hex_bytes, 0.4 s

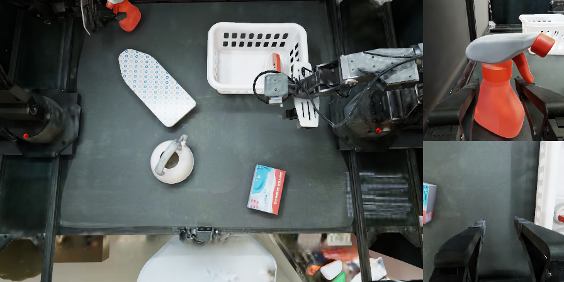R 179 674 225, -33 94 -1, -3 0 100, 34. L -268 729 565, 99 0 13, 13 -1 -99, 45. Camera 806, 0 98 20, 100 0 0

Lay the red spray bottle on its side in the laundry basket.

8058007FE80080080075380080180D7E27FF800FFF
